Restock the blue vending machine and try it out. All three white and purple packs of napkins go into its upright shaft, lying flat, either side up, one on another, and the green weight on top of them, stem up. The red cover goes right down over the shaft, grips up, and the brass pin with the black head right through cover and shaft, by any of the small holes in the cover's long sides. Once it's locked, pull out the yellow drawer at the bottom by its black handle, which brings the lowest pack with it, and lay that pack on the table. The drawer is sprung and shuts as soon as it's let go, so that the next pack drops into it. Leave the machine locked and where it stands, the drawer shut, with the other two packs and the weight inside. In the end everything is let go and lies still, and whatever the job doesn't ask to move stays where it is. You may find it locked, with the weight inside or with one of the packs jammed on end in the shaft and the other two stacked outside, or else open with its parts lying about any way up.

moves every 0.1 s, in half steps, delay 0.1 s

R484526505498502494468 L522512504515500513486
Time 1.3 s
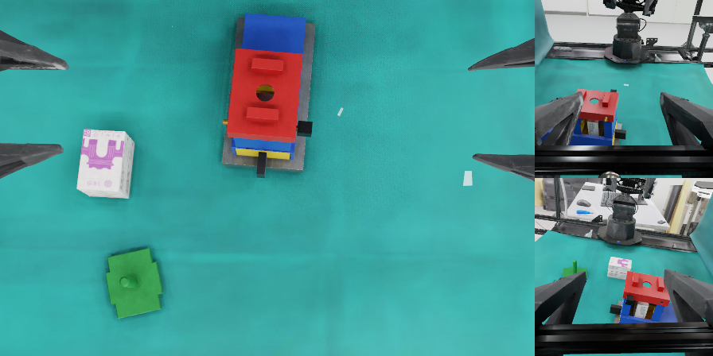C579 R544630286400506499498484599070 L458631288600507502502497400070

R467550510495504486468 L541526509532502528486
R443588518488510469480 L561530512553510548492
R428610525483514457500 L571528515566516559500
R416616526479516450500 L569528513570528565500
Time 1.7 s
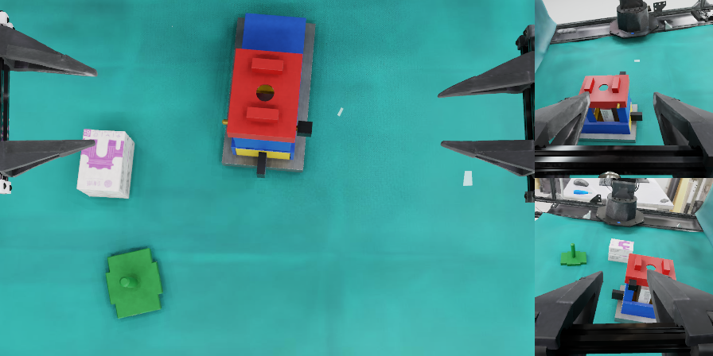C579 R538642287402519502499489599039 L465637290596528503497518402057

R414612530479518450500 L565526513568534565500
R414598526483516461500 L561520510560542564500
R416584522488514473500 L559518510556548566500
R431550515495508488500 L557518512550554566500
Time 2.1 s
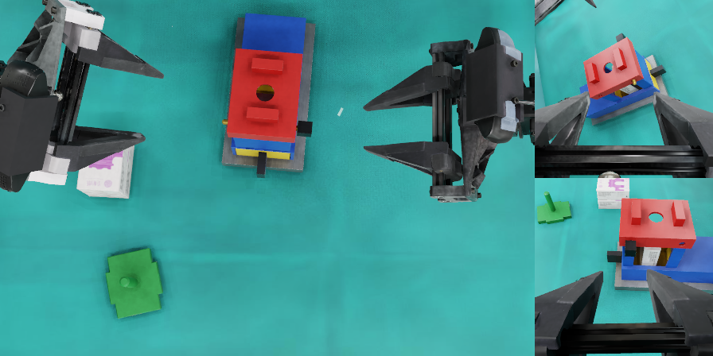C579 R524663291412548507507498600039 L476644292577564502461549422057

R445524512 L555516512546558565500
R465500508 L557514510540564563500
R479488507 L557514510534566564500
R488482505 L561516510526570564500
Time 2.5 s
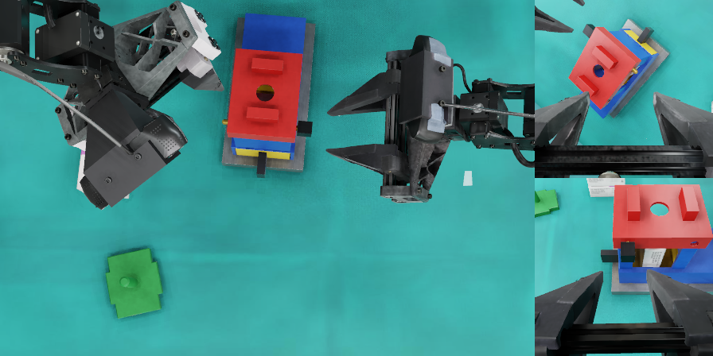C579 R517670292415552508509499600039 L485651294543590501418540459057

R492482505 L565516513520572564500
R492482503 L561526510510562553500
R492482503 L555536510505550544500
R494486504 L534530504500530522500
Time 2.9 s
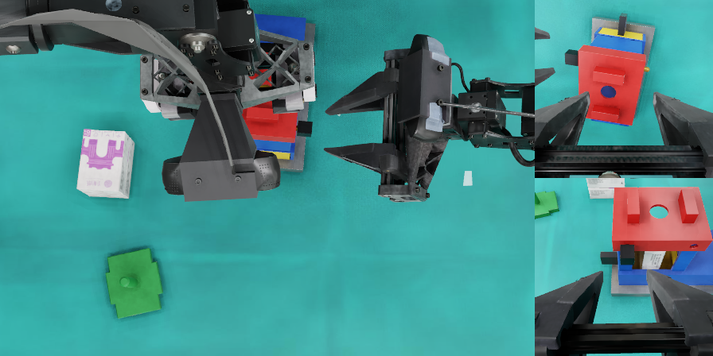C579 R517670293415552508509499600039 L496659296506600500400506501057

R496488502 L516522501500512506500
R498490502 L506498500
R498492500 L502488498
R500494500 L498484498
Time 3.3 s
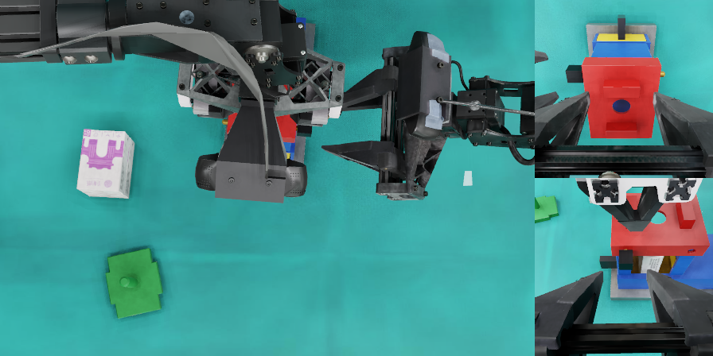C579 R516669293414551508509499600039 L499665297498600500400498509057

L498484500
L498484498
L498482500
L498484498
L498484498
